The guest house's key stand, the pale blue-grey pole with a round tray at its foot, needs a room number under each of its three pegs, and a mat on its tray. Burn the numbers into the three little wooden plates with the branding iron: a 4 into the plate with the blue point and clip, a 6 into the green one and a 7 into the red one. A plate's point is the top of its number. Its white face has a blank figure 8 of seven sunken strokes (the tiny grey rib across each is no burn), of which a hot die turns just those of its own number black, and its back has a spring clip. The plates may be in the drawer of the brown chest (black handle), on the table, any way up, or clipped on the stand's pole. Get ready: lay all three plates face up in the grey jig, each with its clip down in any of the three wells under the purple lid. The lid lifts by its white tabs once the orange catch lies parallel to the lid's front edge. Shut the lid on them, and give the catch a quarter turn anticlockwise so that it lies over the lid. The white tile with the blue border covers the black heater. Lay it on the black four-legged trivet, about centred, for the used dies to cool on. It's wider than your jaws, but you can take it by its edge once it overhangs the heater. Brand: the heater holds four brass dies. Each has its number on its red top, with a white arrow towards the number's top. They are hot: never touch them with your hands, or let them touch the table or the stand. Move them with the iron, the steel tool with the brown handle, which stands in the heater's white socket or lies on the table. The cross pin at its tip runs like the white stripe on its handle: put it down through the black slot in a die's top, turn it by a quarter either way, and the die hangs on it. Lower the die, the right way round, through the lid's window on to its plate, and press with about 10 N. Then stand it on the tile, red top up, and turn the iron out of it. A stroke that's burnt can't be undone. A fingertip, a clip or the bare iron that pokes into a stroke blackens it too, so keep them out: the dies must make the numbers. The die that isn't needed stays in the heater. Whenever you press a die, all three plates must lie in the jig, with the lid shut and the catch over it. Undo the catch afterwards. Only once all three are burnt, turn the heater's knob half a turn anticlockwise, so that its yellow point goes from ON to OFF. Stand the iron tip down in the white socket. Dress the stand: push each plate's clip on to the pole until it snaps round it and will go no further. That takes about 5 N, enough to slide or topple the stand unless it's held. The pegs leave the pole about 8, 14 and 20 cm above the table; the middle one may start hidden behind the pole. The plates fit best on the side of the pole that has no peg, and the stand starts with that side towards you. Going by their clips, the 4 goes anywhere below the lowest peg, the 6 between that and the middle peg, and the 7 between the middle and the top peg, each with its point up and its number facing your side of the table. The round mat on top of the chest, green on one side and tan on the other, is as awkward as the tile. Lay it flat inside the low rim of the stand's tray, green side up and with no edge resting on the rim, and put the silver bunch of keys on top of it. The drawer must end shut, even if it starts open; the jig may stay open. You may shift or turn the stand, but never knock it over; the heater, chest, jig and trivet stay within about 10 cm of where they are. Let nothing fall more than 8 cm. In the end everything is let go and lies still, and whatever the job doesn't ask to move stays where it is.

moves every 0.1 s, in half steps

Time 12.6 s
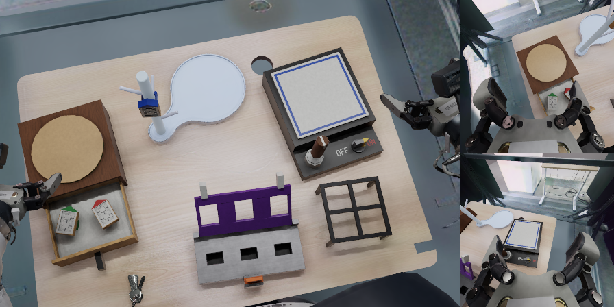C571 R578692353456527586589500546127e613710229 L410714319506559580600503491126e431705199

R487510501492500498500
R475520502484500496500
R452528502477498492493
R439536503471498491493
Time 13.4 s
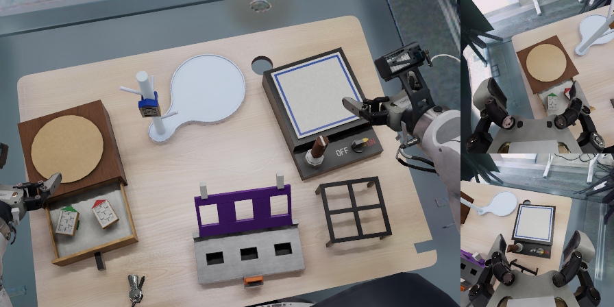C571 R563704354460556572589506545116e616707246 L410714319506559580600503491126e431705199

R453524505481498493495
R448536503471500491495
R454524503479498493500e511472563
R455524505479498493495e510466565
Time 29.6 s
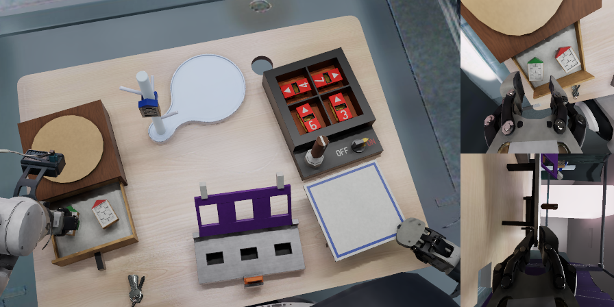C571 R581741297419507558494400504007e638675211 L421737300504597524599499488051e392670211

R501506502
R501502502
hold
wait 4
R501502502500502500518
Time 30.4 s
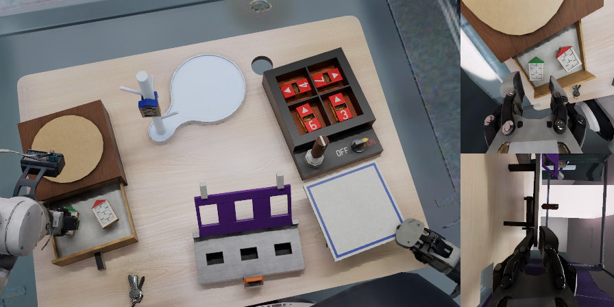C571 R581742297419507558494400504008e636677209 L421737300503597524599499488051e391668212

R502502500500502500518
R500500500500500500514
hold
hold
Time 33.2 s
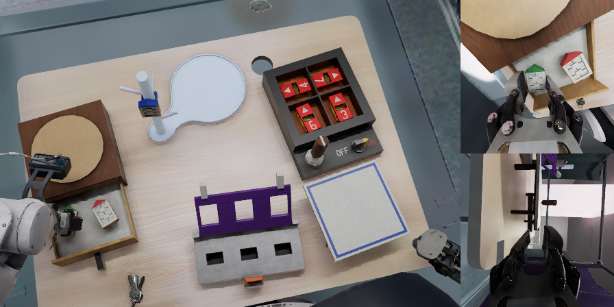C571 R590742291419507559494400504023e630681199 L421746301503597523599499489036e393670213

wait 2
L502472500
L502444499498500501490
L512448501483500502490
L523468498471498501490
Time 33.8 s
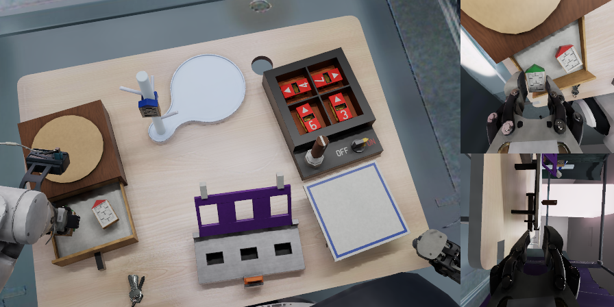C571 R590742291419507559494400504023e630681199 L423739299503599513599499489036e392668218

L533482500465498499490e513496580
L532486498463498499490e499446595
L525486498465500501490
L517486496464500505490
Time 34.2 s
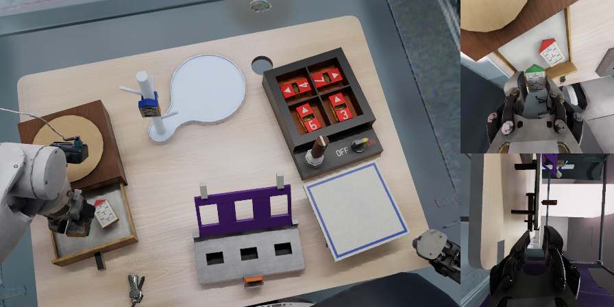C571 R590742291419507559494400504023e630681199 L431736297506599486599493491036e394660236

L520486495461500507490e525408605
L516486496461500509490
L513486497465500508490
L516488494467500508490
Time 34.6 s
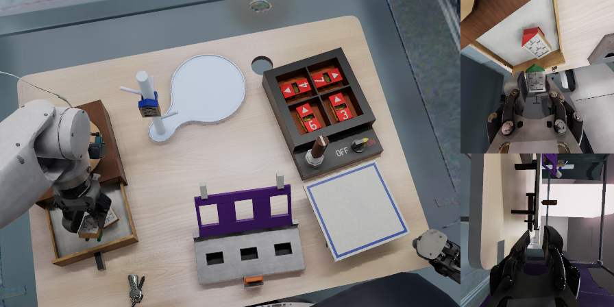C571 R590742291419507559494400504023e630681199 L437733295505591460599492493036e402646255

L527490492477498509490
L535494492490498508490
L553498487505496505490
L567500482516496504490e503468503
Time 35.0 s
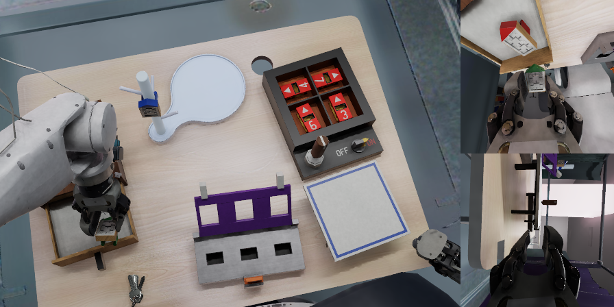C571 R590742291419507559494400504023e630681199 L447733294503590457600496497036e407641262

L549496486512500501490e505464505
L541498486517502504490
L558504484526498504490
L559500480522500502490
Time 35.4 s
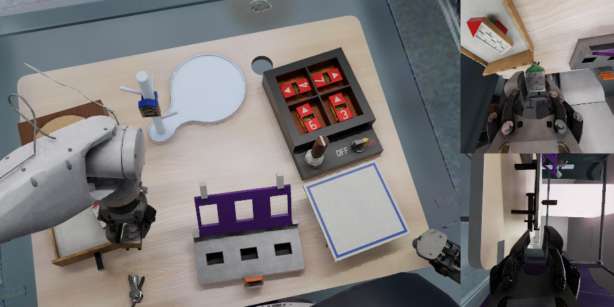C571 R590742291419507559494400504023e630681199 L457733291500596471600499498036e407637261

L560500482525498500490
L567502480527496501490
L562500477521500499490e503508503
L561502478523500500490e516488517
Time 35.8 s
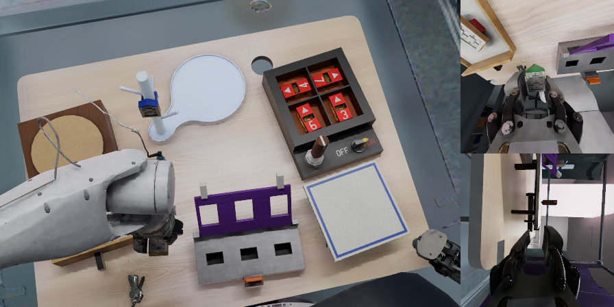C571 R590742291419507559494400504023e630681199 L469733289500599489600500502036e407637261

L565502481528498503490
L554502481522500503490
L547502485527500507490
L554504483530498505490e572458543
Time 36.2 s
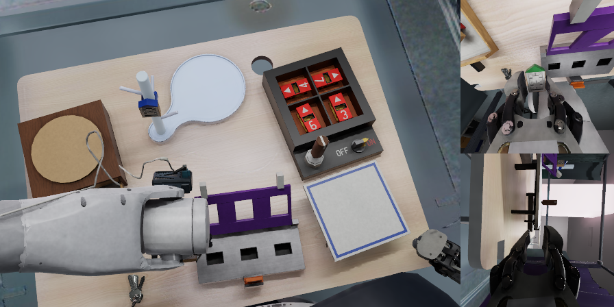C571 R590742291419507559494400504023e630681199 L482734286500600508600500505036e416629268

L548504481524500504490e565478537
L539512485524502504490
L532518489524502504490
L532520481516500500490e544518523
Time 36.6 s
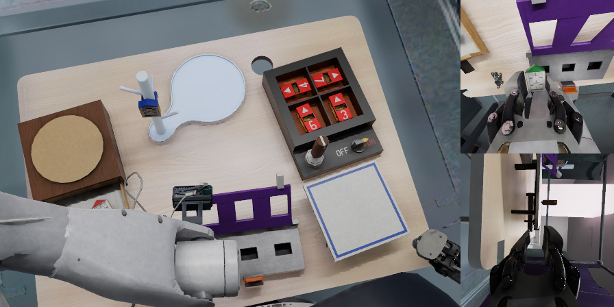C571 R590742291419507559494400504023e630681199 L490736284497597525600501507036e426631274

L524514486513500499490e548494521
L510514494512502501490
L505514497510502502490
L504516493508500502490e544490513
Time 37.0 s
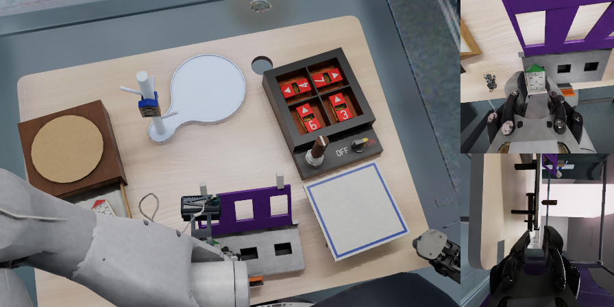C571 R590742291419507559494400504023e630681199 L493739283498594533600500507036e433631277

L506516493508500500490e552480513
L500512500510502502490
L500512498510500502490
L501510496506500501490e539490508
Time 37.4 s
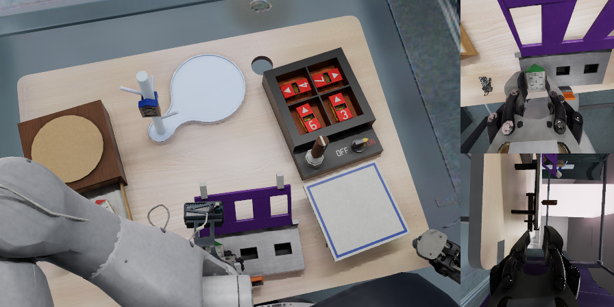C571 R590742291419507559494400504024e630681199 L494741283497592540600500507036e441630279

L502508492e532484504
L495500503
L497500503
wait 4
L497504503
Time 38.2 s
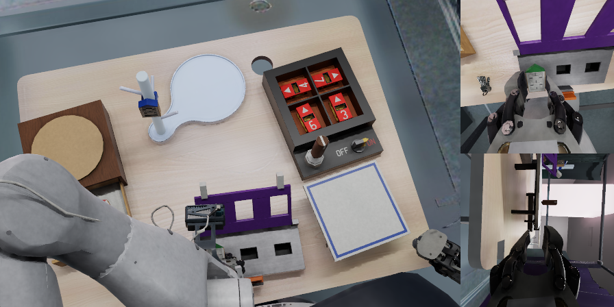C571 R590742291419507559494400504024e630681199 L494742283497592540600500507036e444628280

L494506507
L495508505
L498510501e518490503
L499508496e522488502
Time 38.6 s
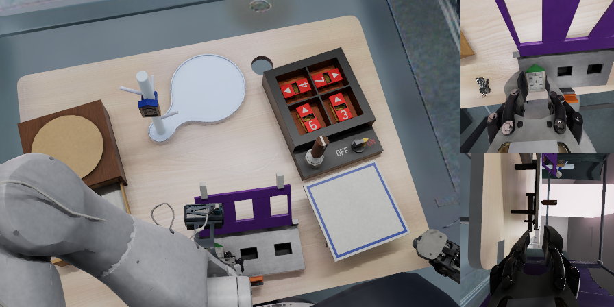C571 R590742291419507559494400504024e630681199 L494743283497592540600500507036e446628280

L499502496
L499502496
L500502494496500499490
L499504496488500497490
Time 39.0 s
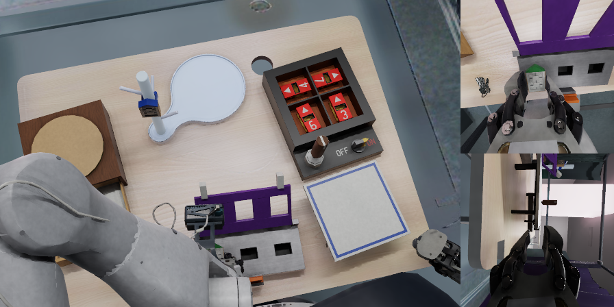C571 R590742291419507559494400504024e630681199 L494743283497592539600500506036e447627280

L498506500482500497490
L498508501484498498490e503480497
L499508504488498499490e509484498
L498506501
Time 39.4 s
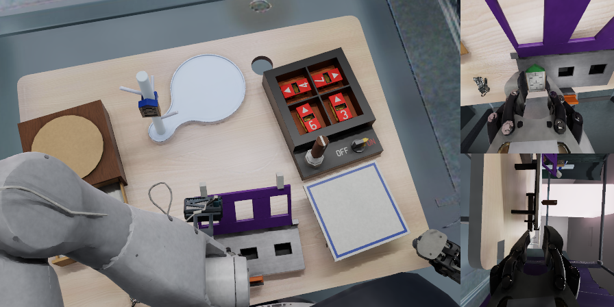C571 R590742291419507559494400504024e630681199 L494745283499596529600499507036e446624279

hold
hold
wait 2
L500506500498500500490
L500512500496500499490
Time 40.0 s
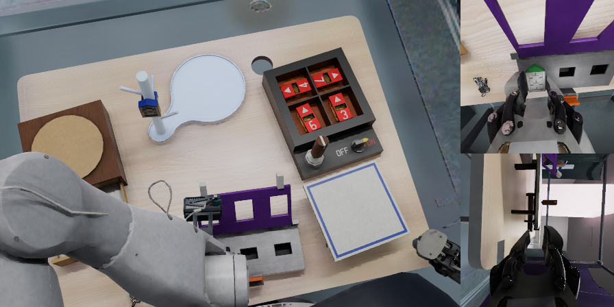C571 R590742291419507559494400504024e630681199 L493746284499596528600499507036e446624279

L500510500
L500510502496500499490
L501512502494500499490
L499514504e510502502
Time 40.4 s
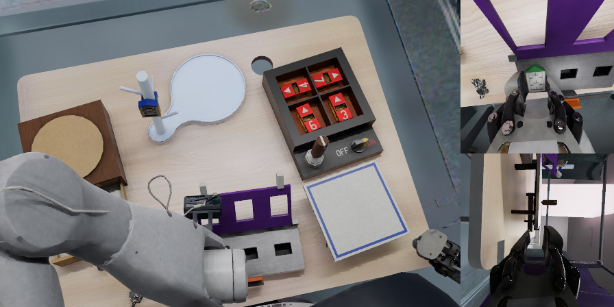C571 R590742291419507559494400504024e630681199 L493748284499597525600499507036e446625279

L500512502496500499490e510500502
L500506500
hold
hold
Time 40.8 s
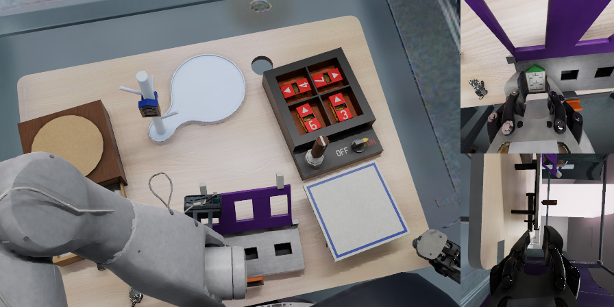C571 R590742291419507559494400504024e630681199 L493749284500597523600499506036e447625280

hold
L500502502500498500515
L500502502500498500515
L500500502500500500513
hold
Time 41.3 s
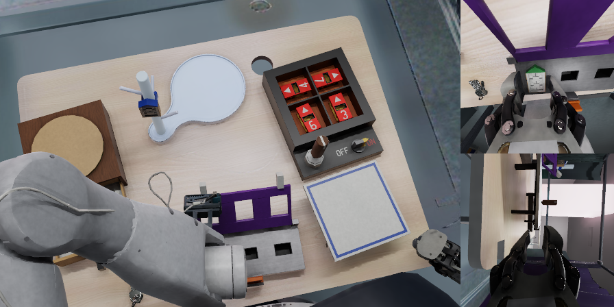C571 R590742291419507559494400504024e630681199 L493749284499597523600499507049e447625280

hold
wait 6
L500486500
L500472500
L484452506500494500500
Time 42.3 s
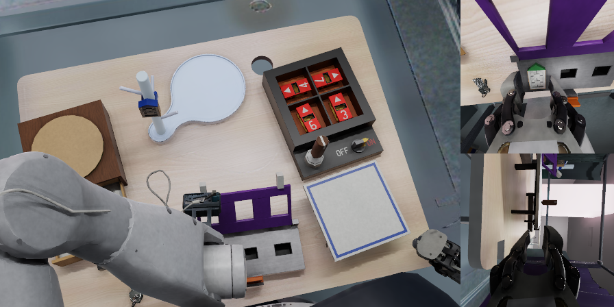C571 R590742291419507559494400504024e630681199 L493747284499597523600499507049e446622279

L467438514500490500500
L451444523502486500500
L444458525502484500500
L436466523500482500500
